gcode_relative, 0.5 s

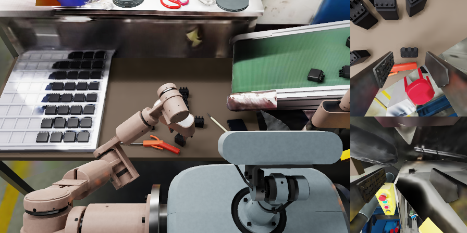R 425 -422 110, 1 -2 -100, -3 -100 2, 82. L 449 123 86, 16 -12 -98, -58 -82 0, 57. Camera -140 137 1041, 57 0 -82, 0 -100 0

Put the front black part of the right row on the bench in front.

T2 G91 G1 X25.3 Y-5.9 Z-0.1 A0.6 B0.1 C-0.4 S57.7
